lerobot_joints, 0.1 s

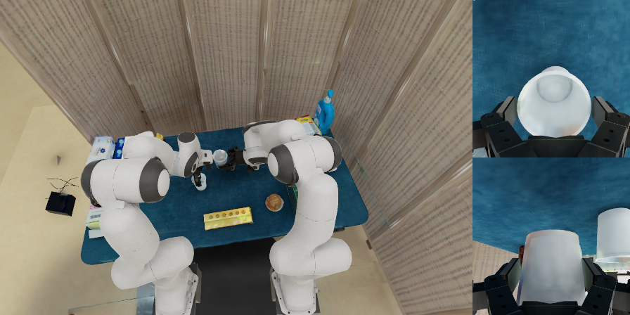R joints 0 28 17 -124 95 136 -12, 539 51 103, 18 84 -50, -98 21 0, 59. L joints 17 10 -27 -144 9 152 21, 455 169 85, -1 0 -100, -99 -12 1, 72. Camera -197 -31 1209, 56 0 -83, -3 -100 -3
{"right_j1.pos": 0.5, "right_j2.pos": 27.7, "right_j3.pos": 16.8, "right_j4.pos": -124.3, "right_j5.pos": 94.6, "right_j6.pos": 136.2, "right_j7.pos": -11.9, "right_grip.pos": 70, "left_j1.pos": 17.5, "left_j2.pos": 9.8, "left_j3.pos": -26.6, "left_j4.pos": -144.2, "left_j5.pos": 9.3, "left_j6.pos": 152.3, "left_j7.pos": 21.3, "left_grip.pos": 85}

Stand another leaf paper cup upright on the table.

{"right_j1.pos": 0.5, "right_j2.pos": 27.7, "right_j3.pos": 16.8, "right_j4.pos": -124.3, "right_j5.pos": 94.6, "right_j6.pos": 136.2, "right_j7.pos": -11.9, "right_grip.pos": 23, "left_j1.pos": 17.4, "left_j2.pos": 10.1, "left_j3.pos": -26.3, "left_j4.pos": -144.3, "left_j5.pos": 9.5, "left_j6.pos": 152.9, "left_j7.pos": 21.3, "left_grip.pos": 100}
